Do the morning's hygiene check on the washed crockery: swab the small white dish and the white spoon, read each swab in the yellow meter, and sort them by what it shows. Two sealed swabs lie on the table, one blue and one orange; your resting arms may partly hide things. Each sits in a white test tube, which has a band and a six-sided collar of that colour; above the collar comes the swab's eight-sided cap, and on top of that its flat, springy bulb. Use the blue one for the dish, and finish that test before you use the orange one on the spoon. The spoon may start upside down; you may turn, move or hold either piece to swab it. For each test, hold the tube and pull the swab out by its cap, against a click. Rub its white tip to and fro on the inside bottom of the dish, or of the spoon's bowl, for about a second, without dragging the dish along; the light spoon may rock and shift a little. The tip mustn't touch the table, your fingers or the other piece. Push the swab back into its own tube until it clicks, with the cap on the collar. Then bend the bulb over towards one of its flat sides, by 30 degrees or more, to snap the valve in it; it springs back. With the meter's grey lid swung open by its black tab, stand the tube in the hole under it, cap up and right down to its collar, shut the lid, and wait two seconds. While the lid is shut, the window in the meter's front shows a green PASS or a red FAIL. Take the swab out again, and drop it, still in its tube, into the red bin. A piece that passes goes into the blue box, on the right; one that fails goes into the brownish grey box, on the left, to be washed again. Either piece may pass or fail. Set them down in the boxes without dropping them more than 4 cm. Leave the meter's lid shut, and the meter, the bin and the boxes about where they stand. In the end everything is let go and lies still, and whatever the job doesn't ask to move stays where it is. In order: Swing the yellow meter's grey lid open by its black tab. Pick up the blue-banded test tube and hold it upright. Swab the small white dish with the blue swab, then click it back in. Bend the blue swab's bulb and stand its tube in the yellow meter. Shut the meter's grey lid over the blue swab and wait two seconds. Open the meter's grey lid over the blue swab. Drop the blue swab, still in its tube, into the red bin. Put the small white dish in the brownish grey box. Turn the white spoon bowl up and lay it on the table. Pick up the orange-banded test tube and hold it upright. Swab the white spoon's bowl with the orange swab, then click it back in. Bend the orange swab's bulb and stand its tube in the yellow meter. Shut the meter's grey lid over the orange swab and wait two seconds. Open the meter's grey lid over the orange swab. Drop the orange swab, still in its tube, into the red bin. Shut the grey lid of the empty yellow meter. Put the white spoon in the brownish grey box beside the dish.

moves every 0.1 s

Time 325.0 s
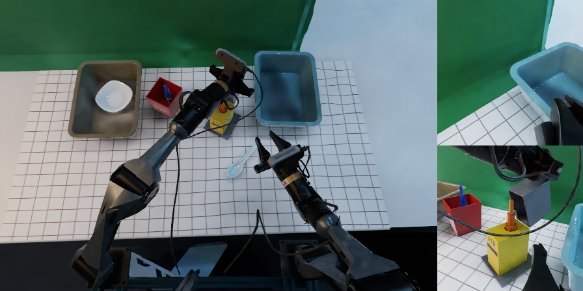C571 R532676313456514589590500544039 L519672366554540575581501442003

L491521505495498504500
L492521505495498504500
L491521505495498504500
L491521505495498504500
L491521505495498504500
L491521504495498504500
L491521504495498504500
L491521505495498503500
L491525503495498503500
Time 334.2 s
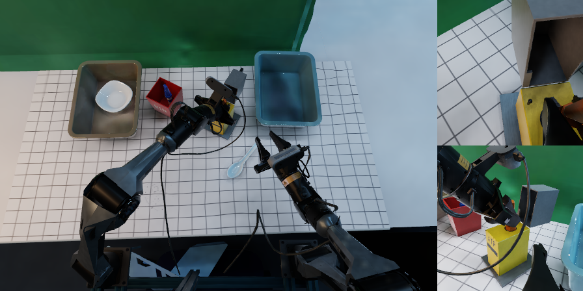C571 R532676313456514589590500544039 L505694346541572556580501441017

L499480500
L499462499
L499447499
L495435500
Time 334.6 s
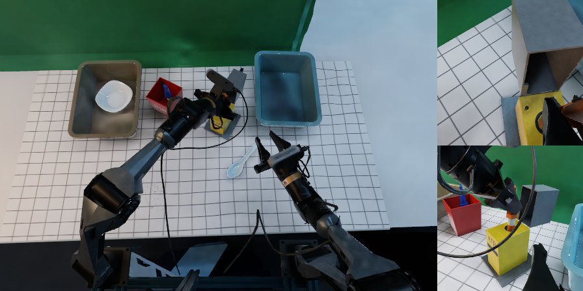C571 R532676313456514589590500544039 L505684346540572556581501441017

L491429500501499499490
L478449506501497499490
L465473512501494499490
L456493517500493500490
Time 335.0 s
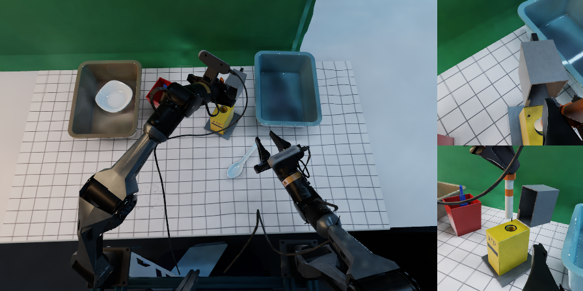C571 R532676313456514589590500544039 L500668349540570559583500444017

L464500514499494501490
L465499512500494500490
L461497511501494500490
L457496511502493499490
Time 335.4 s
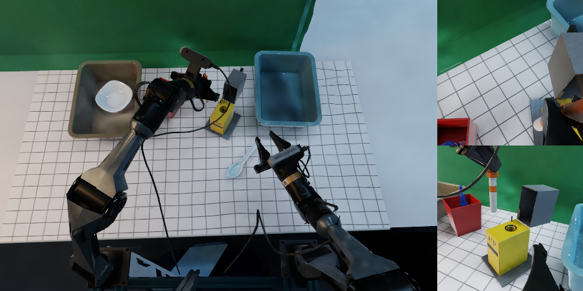C571 R532676313456514589590500544039 L489669353535571561587500450017

L465495509502494499490
L464495509502494499490
L461496509502493499490
L456497509502493499490
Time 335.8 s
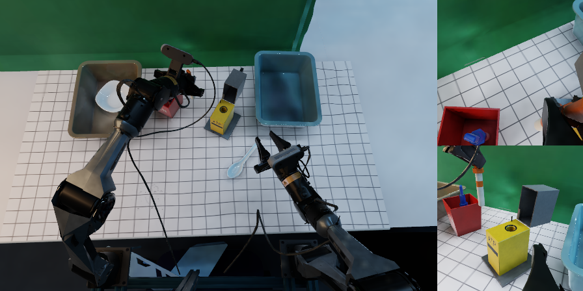C571 R532676313456514589590500544039 L477669356531570565590500457017

L464496508502494499490
L463496508502494499490
L461496508502493499490
L456497509503492499490
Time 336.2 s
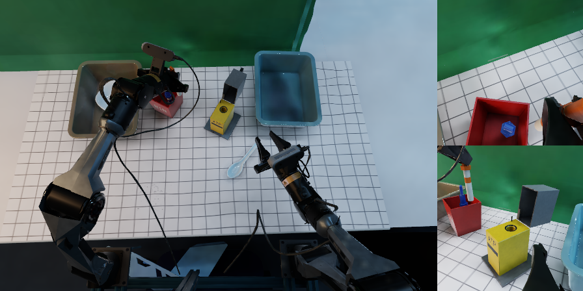C571 R532676313456514589590500544039 L465669358526568568593500464017

L464497507503493499490
L466503507503494499490
L465509507503494499490
L467511506503494500490
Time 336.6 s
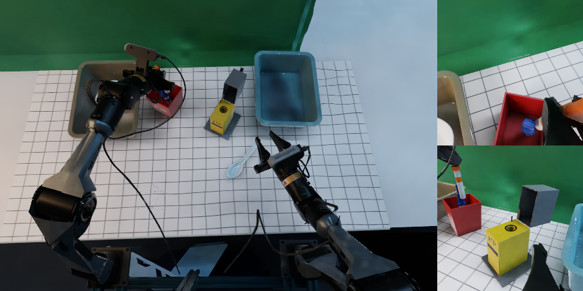C571 R532676313456514589590500544039 L454671361522566572596500471017

L476519504502496500490
L488523501
L494524500
L496521500
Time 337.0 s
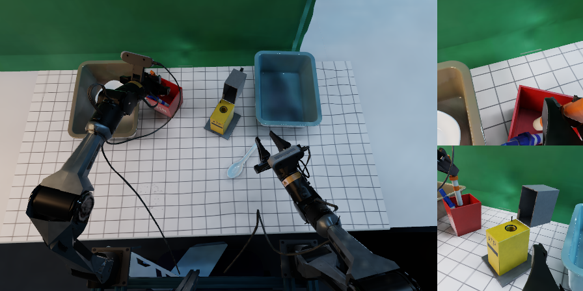C571 R532676313456514589590500544039 L451678362520565573596500473017

L496516500
L496515500
L495515500
L496514500
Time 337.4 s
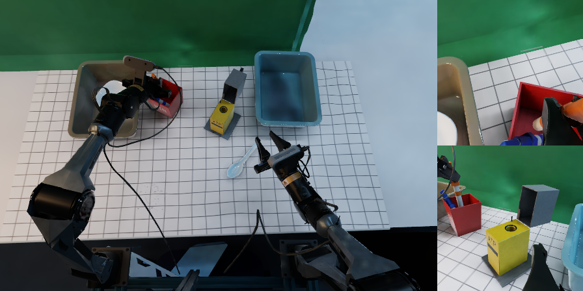C571 R532676313456514589590500544039 L451682362521564574596500473017

L496514499
L495513499
L495513499
L496512499
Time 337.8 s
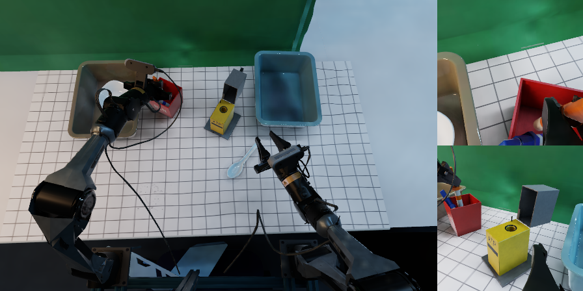C571 R532676313456514589590500544039 L451685362521564574596500473017

L496510499
L495507499
L496505499
L496504499
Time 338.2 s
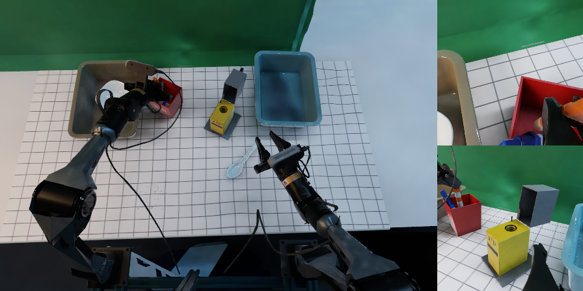C571 R532676313456514589590500544039 L451687362521564574596500473017

L496504499
L496504499
L496504499
L495504499
L496504499
L497502500
L498501500
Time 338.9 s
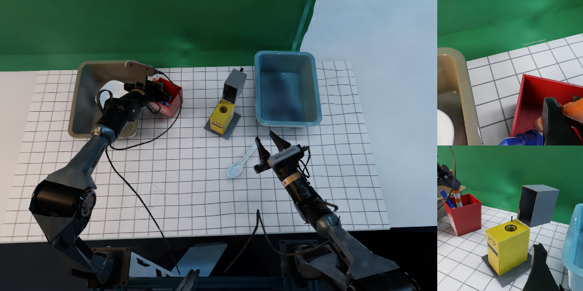C571 R532676313456514589590500544039 L450687362520565573596501473017

L498501500
L498501500
L498501500
L498501500
L498501500
L498501500
L498501500
L498501500
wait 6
L500500500500500500540
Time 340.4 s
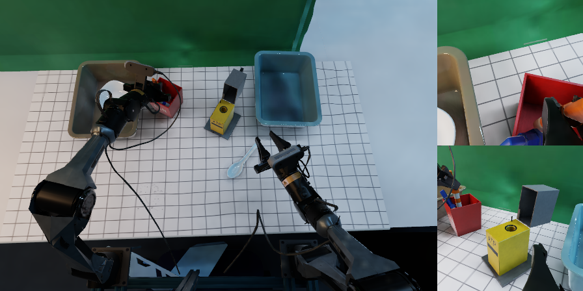C571 R532676313456514589590500544039 L450688362520565573596501473021

L500500500500500500540
L500500500500500500540
L500500499500500500521
L500500499500500500507
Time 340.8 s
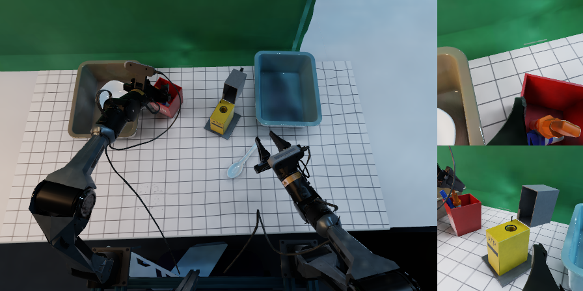C571 R532676313456514589590500544039 L450688362520565573596501473065

hold
hold
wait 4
L499488496
L498477492
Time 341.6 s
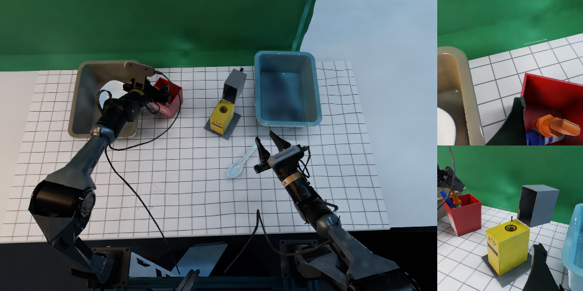C571 R532676313456514589590500544039 L450686361520565574596500473066

L509465485499502500500
L519458480498504501500
L532468483499505501500
L542482486499507501500
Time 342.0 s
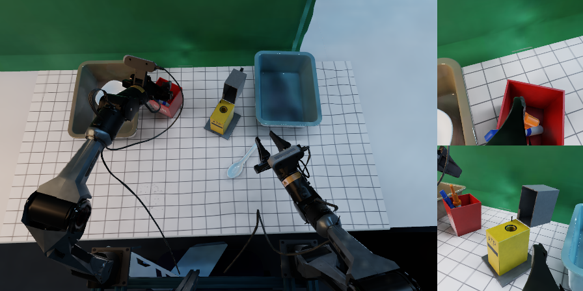C571 R532676313456514589590500544039 L456675357523565573595500470066

L545493490499507501500
L532498494499505501500
L533501494498505501500
L536502494498506502500
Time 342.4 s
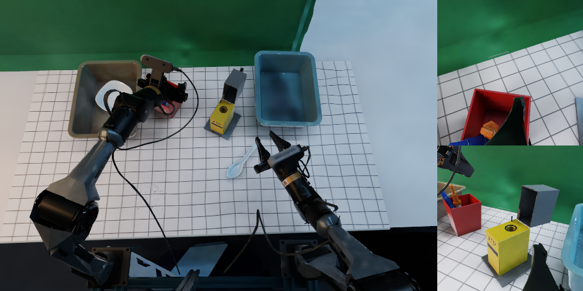C571 R532676313456514589590500544039 L467674355528565571593500464066

L543501493499507502500
L533501494499505502500
L533501494499504501500
L536501494499504501500
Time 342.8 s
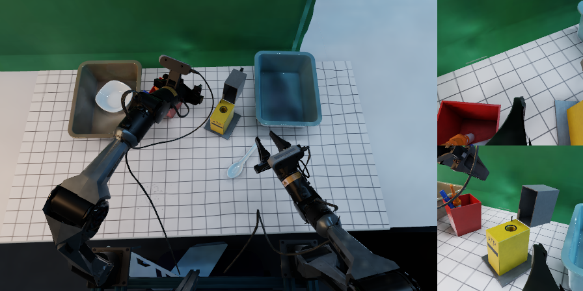C571 R532676313456514589590500544039 L479674354532565569591500458066

L543500493500505501500
L533501494500504502500
L533501494500504501500
L536500494500504501500
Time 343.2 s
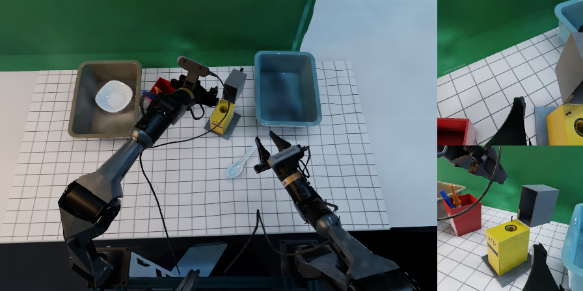C571 R532676313456514589590500544039 L491674353535564568589500454066

L542500493501504501500
L532501494501503501500
L531504502501501500500
L532506511502499500500
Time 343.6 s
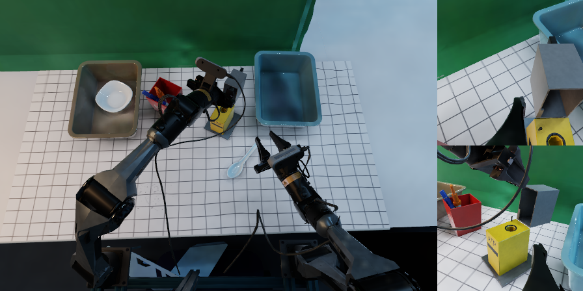C571 R532676313456514589590500544039 L503674353538562568587500451066

L532507514502499499500
L526511516503498500500
L519512518502498500500
L513511519502497500500
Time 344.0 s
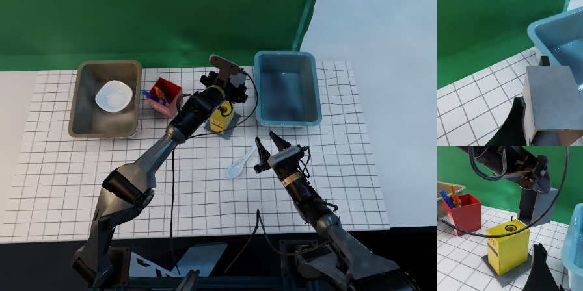C571 R532676313456514589590500544039 L511677359538559571588500453066

L509510516502498500500
L507509512
L505508509
L503507507
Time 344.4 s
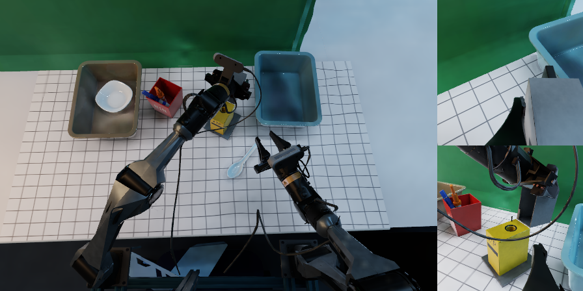C571 R532676313456514589590500544039 L514680364538558572589500454066

L502507506
L502507505
L502507505
L502507505
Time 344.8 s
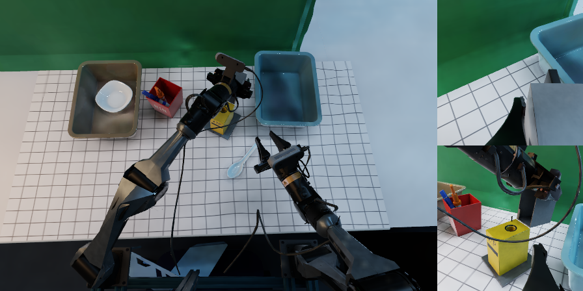C571 R532676313456514589590500544039 L515682366538557573589501454066

L501505502
L500504500
L499502499
hold
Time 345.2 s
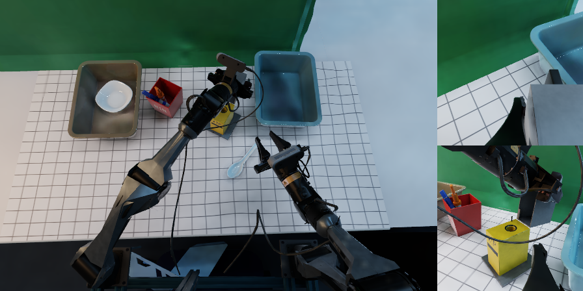C571 R532676313456514589590500544039 L516683366538557573589501454066

hold
L499501499499499500495
L499500499499499500495
L499501499499499501495
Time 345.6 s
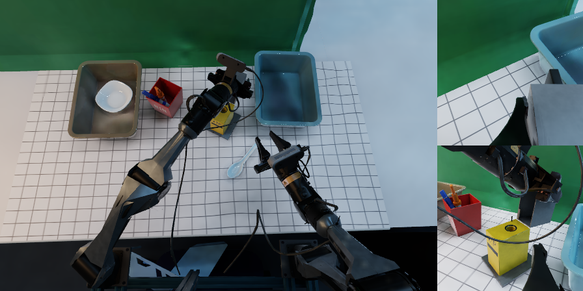C571 R532676313456514589590500544039 L516683366537558573589501454061

L499500499499500501495
L499500499500500501495
L499501499500500500495
L500500500500500500495
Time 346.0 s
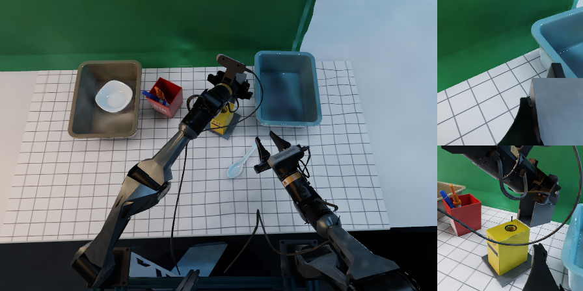C571 R532676313456514589590500544039 L515685366537559572589501454055

L500495501501500499495
L500493501501500499495
L500496500500499500495
L501496499500500500495
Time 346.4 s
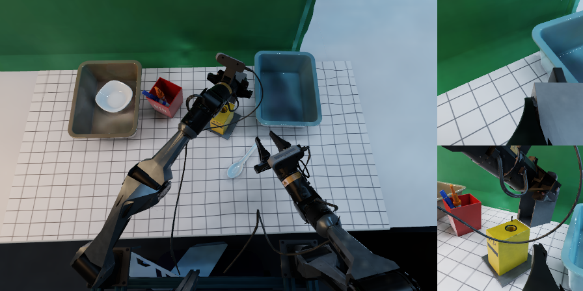C571 R532676313456514589590500544039 L515684367537558572589501454048

L500498499500500500495
L499499499500500500495
L500499499500500500495
L500499499500500500509
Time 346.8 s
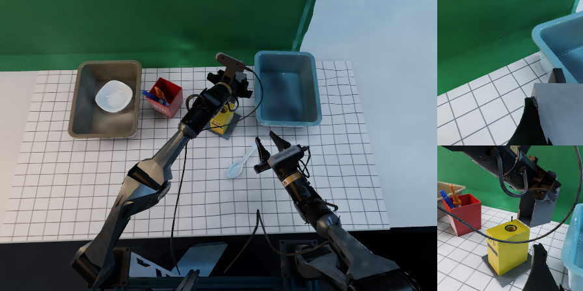C571 R532676313456514589590500544039 L515684366537558572589501454048

L499499500
hold
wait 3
L499497497501499500500
L497493495502499499500
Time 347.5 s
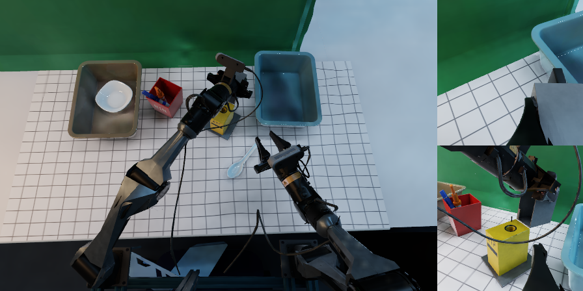C571 R532676313456514589590500544039 L515684366537558573589500454048

L494488492505499497500
L493484489508500496500
L492483485509500496500
L491484482508500496500
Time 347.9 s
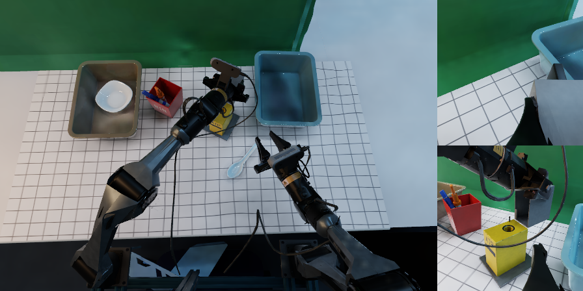C571 R532676313456514589590500544039 L512681362539552576589500455048

L489489479505500497500
L488493477
L488500475499500501500
L487505474496500503500
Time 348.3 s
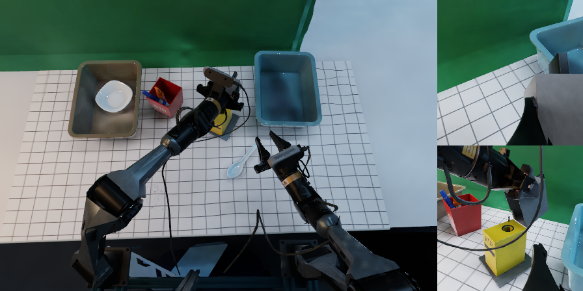C571 R532676313456514589590500544039 L508679354539550577589500455048

L487512474493500505500
L486517473491500506500
L487524474490500507500
L487530474488499507500
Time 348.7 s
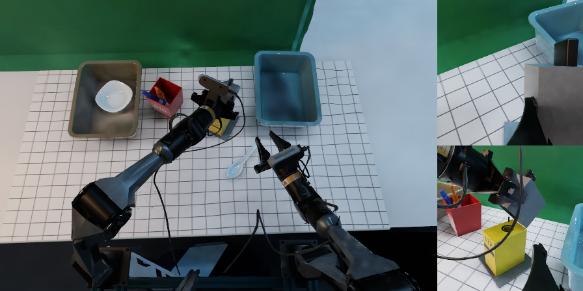C571 R532676313456514589590500544039 L504680347538556574589500454048

L488536477488499507500
L490539480489499507500
L492536484491499507500
L493537487492499506500
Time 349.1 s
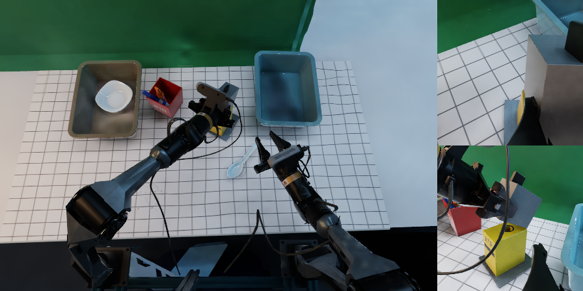C571 R532676313456514589590500544039 L502686342537562570589500454048

L495536490493499505500
L496534492494499505500
L497530494495499504500
L498527495496499503500
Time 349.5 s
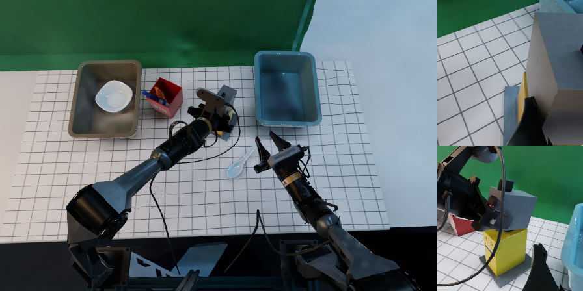C571 R532676313456514589590500544039 L501691339535565568589500454048

L498526496497500503500
L499525497498500503500
L499525498498500503500
L500523499498500502500
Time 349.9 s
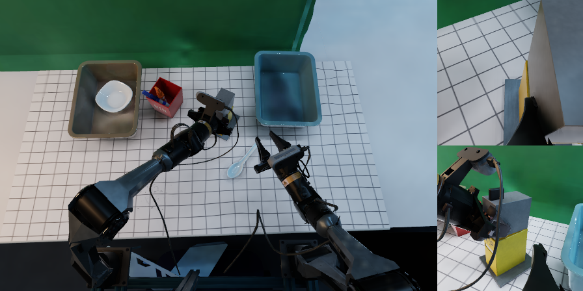C571 R532676313456514589590500544039 L500695339534566567589500455048

L500518499
L500514499
L500513500
L500513499
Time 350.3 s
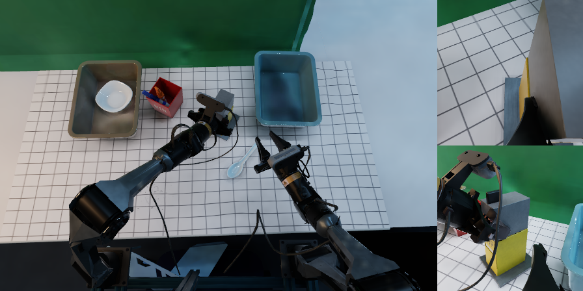C571 R532676313456514589590500544039 L500695339534566567589500455048

L500513499
L500513499
L500513499
L500513499
L500513499
L500513499
L500513499
L500512499
L500511499
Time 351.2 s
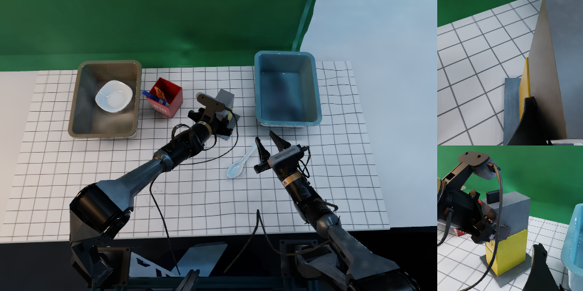C571 R532676313456514589590500544039 L500696339534565567589500454048

L499511499
R504500498497502498500 L499511499498500502514
R508499496495504495500 L499511499498500502514
R516499494490508492500 L500507499499500502508
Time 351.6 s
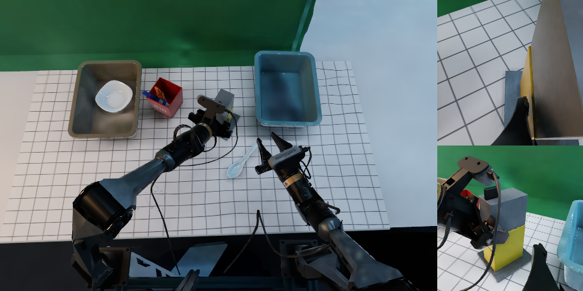C571 R533676312459518589591498542039 L500700338533568566589501454061

R522498493486510490500
R525497492483512491500 L495492491498499502500
R525498490481512492500 L490489482495498504500
R522499490480510494500 L493485469491500506500
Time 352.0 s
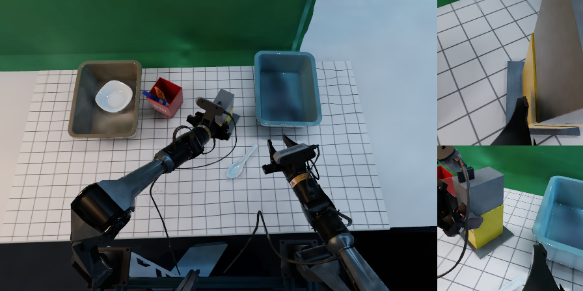C571 R541675310473538589595495531039 L498700335530571563590502456061

R520500490481509495500 L499481460488502506500
R515500492485506497500 L502482463489503505500
R513499493485505498500 L516486469489506503500
R513498493485505499500 L529487475489508501500
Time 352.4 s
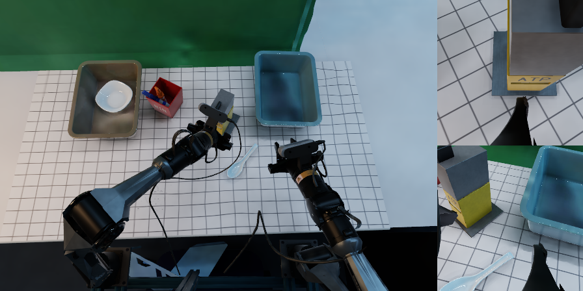C571 R546675307482554582597496525039 L500697324528581552588500452061

R513497494486505499500 L535488478489509500500
R514498493484506499500 L536500477487510501500
R514498493482506500500 L534509477485511502500
R512500494484505500500 L527510481487509502500
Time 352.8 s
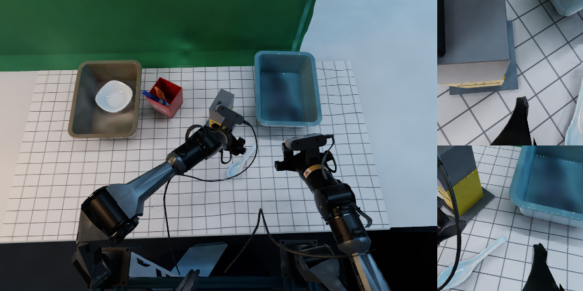C571 R551672305487566574598498519039 L511699318532588536583493445061

R509502495487504500500 L523510483488509502500
R506504496489503500500 L520508485490508501500
R505503497491502501500 L519506486491508500500
R505502498492502501500 L517505488492508500500
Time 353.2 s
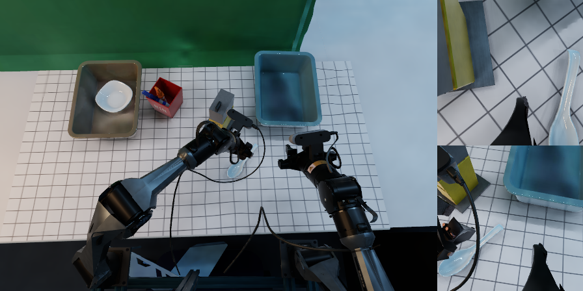C571 R553673304490574566599500516039 L517705315533592523579487440061

R503502499494501501500 L513501490494506499500
R502502500496501500500 L511499491495505499500
L510498493496505499500
R501502501 L510497493497505499500
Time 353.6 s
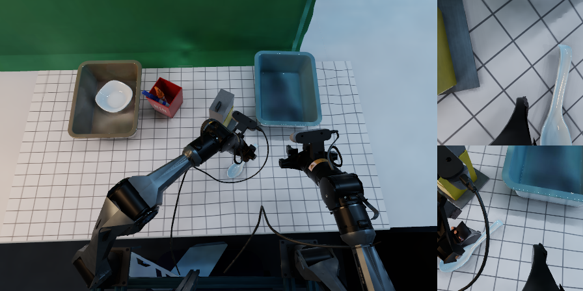C571 R553673304490576564599500515039 L520707313533593517576484438061

L510497493497505499500
L509498493496505498500
L509497493496505498500
L507495495498504499500
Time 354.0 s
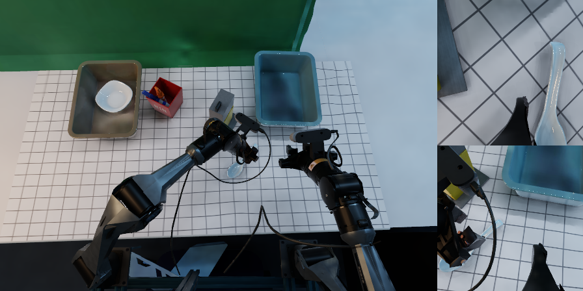C571 R553674304490576564599500515039 L522709311535593512574481436061

L504493497
L503492498
L503492498
L503492498
L503492498
